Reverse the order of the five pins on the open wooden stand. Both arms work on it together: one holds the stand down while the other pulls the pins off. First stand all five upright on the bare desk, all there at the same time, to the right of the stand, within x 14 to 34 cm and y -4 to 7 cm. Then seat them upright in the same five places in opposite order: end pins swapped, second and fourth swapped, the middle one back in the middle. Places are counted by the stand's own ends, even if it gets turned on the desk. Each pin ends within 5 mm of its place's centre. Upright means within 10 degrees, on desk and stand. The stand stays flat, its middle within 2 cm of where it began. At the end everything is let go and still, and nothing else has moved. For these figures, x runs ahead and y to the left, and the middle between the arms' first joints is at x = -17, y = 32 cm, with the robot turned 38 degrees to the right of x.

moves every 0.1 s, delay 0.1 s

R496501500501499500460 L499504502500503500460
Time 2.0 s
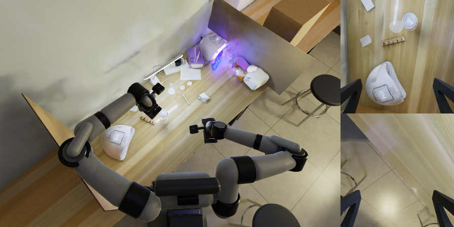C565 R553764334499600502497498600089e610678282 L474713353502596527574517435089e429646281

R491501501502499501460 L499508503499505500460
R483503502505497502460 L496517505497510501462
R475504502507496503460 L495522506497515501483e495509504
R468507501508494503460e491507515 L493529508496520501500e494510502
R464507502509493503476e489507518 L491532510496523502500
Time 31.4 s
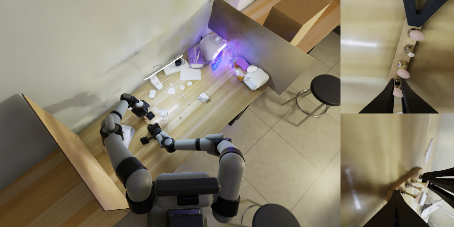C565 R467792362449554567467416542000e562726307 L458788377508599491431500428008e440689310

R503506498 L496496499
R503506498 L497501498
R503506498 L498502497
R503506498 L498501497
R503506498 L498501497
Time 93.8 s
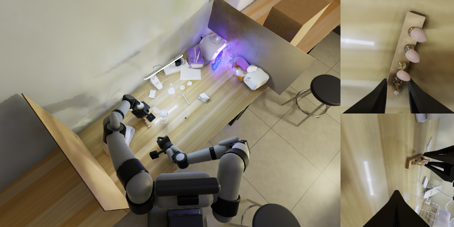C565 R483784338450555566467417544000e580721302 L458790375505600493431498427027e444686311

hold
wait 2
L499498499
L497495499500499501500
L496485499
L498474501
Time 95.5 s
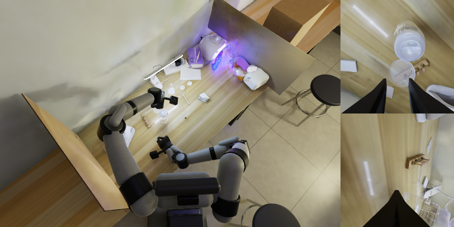C565 R483784338450555566467417544000e580721302 L488755376499600506491506401027e451661307

L573522490499493500500
L566529491
L558541492
L553549492
L532550492
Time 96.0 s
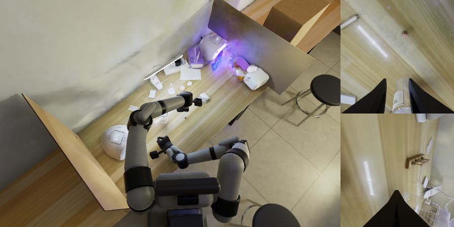C565 R483784338450555566467417544000e580721302 L520768375498600507502507400027e472674316

L516546493
L504533497
L501522499
L501511497
L502504498
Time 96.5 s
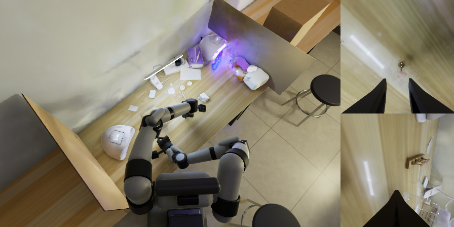C565 R483784338450555566467417544000e580721302 L527784374499600506503506400027e481687317

L500501499
hold
hold
hold
hold
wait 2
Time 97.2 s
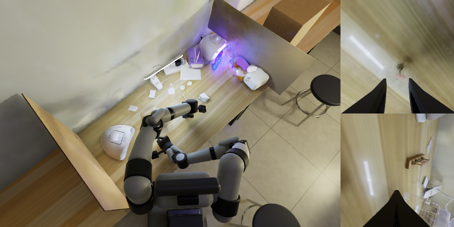C565 R483784338450555566467417544000e580721302 L527784374498600506502506400027e481688317

L500506498
L500512497
L500517497
L499519498
L500514499
L500509498
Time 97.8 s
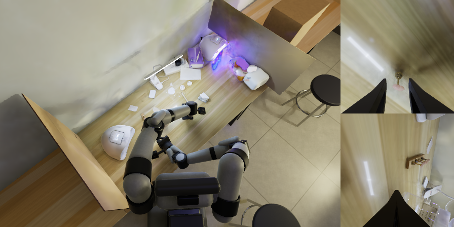C565 R483784338450555566467417544000e580721302 L527790373498600506502506400027e482691317

L501503500500500500479
L500501500500500500479
L500501500500500500489
hold
hold
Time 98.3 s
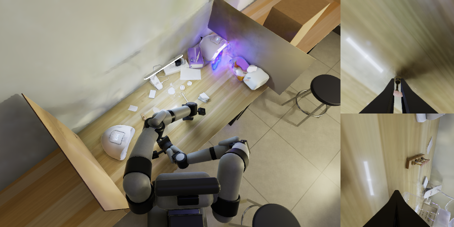C565 R483784338450555566467417544000e580721302 L527791373498600506501506400008e482691317

hold
L499494500
L499488500
L497467501
L495450501
L477438506500505501500
L461437508499511501500
L441445513499518501500
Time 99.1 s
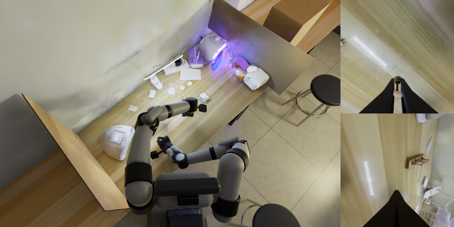C565 R483784338450555566467417544000e580721302 L525773373499600506493506400008e475679316

L429456513499523502500
L422467513499526503500
L423472511498528502500
L423482511498528502500
L421490510498526502500
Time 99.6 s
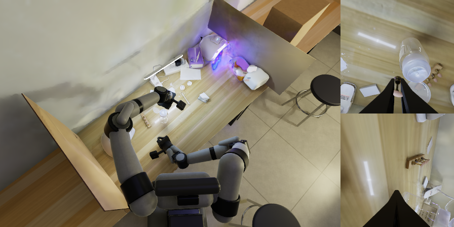C565 R483784338450555566467417544000e580721302 L493755377501600504447503415008e453662308

L420507510498519502500
L425522507498513502500
L444544505498506500500
L463556505
L484557501
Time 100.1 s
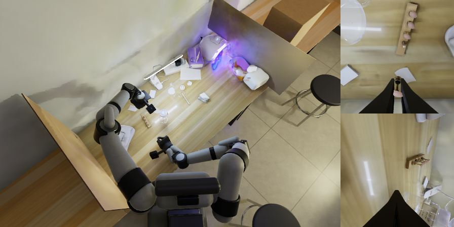C565 R483784338450555566467417544000e580721302 L457765380497600501427499432008e443669306

L498551499
L507533501
L508519502
L503506503
L501500503
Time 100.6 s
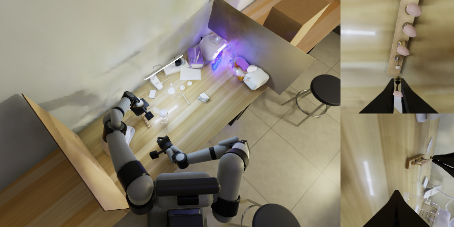C565 R483784338450555566467417544000e580721302 L455785379498600499426498432008e445682311

L502498503
L502498503
L502497503
L502497503
L501498502
hold
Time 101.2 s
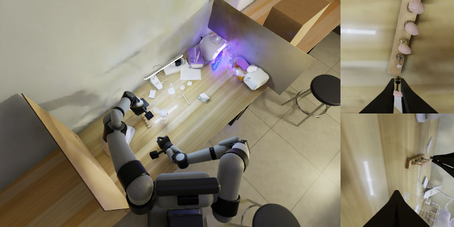C565 R483784338450555566467417544000e580721302 L455785380498600500427499432008e445682311

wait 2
L501503499
L501507498
L500509498
L500511498
L498510499
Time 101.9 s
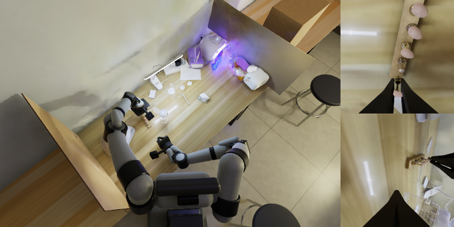C565 R483784338450555566467417544000e580721302 L455786379499600500426499433008e446683311

L499508500
L500506500
L500504500
L499502500500499501521
L499502500500499501521
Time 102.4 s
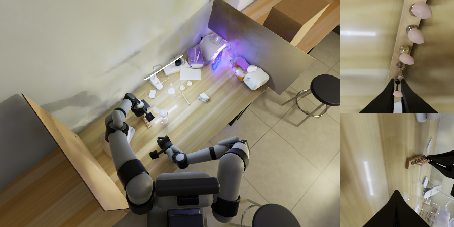C565 R483784338450555566467417544000e580721302 L455789379499600500426499433011e446685312

L499501500500499501515
hold
L498501500
L498501500
hold
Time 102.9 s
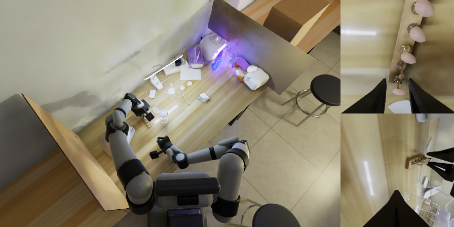C565 R483784338450555566467417544000e580721302 L455789380498600501427499432028e446685312

L498498498
L497496497
L497483498
L495472500
L494459490
L494453478
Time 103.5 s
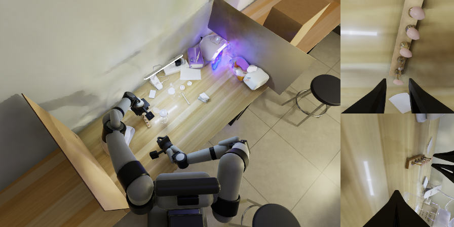C565 R483784338450555566467417544000e580721302 L456782378499600500426500432028e444680310

L492462475
L490472481
L492487489
L496497494
hold
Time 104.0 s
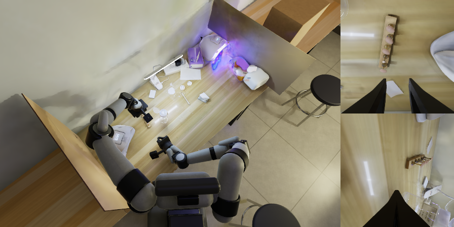C565 R483784338450555566467417544000e580721302 L455769369498600501426499432028e437666301

hold
hold
hold
hold
hold
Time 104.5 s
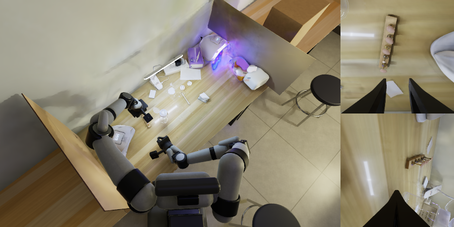C565 R483784338450555566467417544000e580721302 L455769369499600501426499432028e437666301

hold
hold
hold
hold
hold
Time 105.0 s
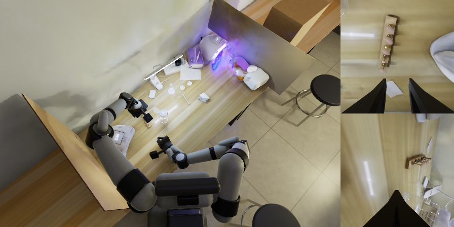C565 R483784338450555566467417544000e580721302 L455769369499600501426499432028e437666301

hold
hold
hold
hold
hold
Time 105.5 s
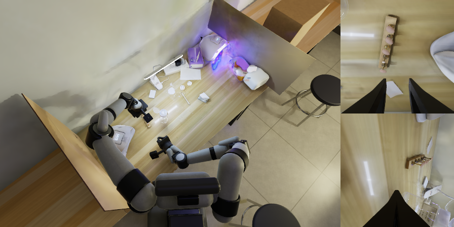C565 R483784338450555566467417544000e580721302 L455769369499600501427499432028e437666301

done
